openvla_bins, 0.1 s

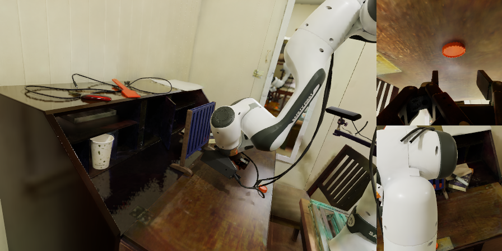R 193 160 840, 28 53 80, -75 -40 53, 52. Camera 430, 16 -93 -33

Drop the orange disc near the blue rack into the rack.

128 128 128 128 128 128 153
